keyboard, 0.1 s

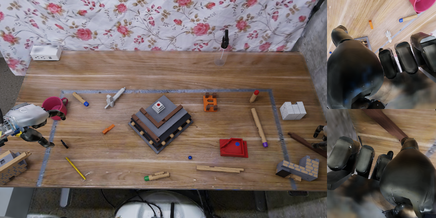R 633 977 396, -21 97 14, -57 0 -82, 30, tips 1 -152 239, 1 -192 240, 9 -150 145, 31 -152 139, 49 -153 126. L -375 783 349, 23 97 -2, 15 -2 99, 87, tips -44 124 228, -45 226 225, -17 159 128, 3 163 122, 21 171 111. Camera 1041, 0 87 49, 100 0 0

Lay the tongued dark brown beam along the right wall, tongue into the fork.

R> d3 f3 w1 x1 L> a4 r2 q1 z3
